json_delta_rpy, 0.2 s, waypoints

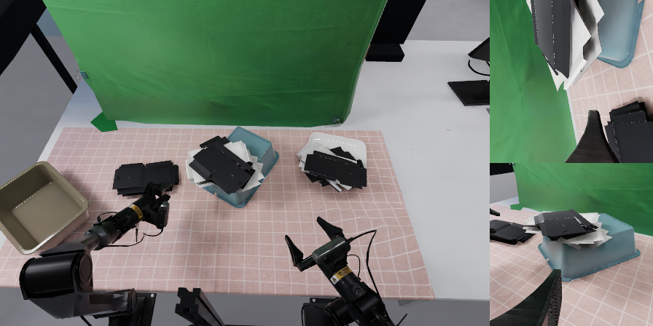R 174 -195 220, 85 50 -16, 51 -86 0, 100. L 336 228 121, 79 -43 -44, -38 21 -90, 48. Camera -101 -39 941, 56 1 -83, 2 -100 0

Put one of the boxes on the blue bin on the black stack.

{"right": {"position": {"x": 0.0, "y": 0.0, "z": 0.3}, "rotation": {"roll": -0.3, "pitch": 0.0, "yaw": -0.1}}, "left": {"position": {"x": -12.5, "y": -100.3, "z": 45.0}, "rotation": {"roll": -5.5, "pitch": -9.3, "yaw": -19.1}, "grip": 0.59}}
